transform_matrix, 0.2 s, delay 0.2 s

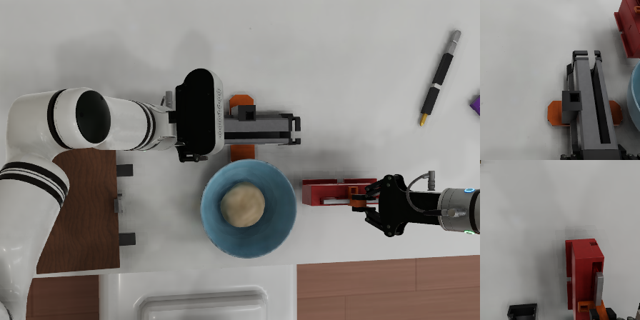R 236 -157 100, -1 50 -87, -100 -2 0, 11. L 341 79 46, 1 -54 -84, -100 -3 0, 44. Camera 303 205 854, 0 -22 -98, 1 -98 22
right matrix: 0.014 -1.000 -0.012 0.236 -0.867 -0.018 0.498 -0.157 -0.498 0.004 -0.867 0.100; gripper: 0.011
left matrix: 0.031 -0.999 0.014 0.341 -0.840 -0.034 -0.541 0.079 0.541 0.005 -0.841 0.046; gripper: 0.044

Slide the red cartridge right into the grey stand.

right matrix: 0.021 -1.000 -0.010 0.296 -0.869 -0.023 0.494 -0.159 -0.494 -0.001 -0.869 0.099; gripper: 0.000
left matrix: 0.030 -0.999 0.014 0.341 -0.840 -0.033 -0.541 0.079 0.542 0.004 -0.841 0.046; gripper: 0.000
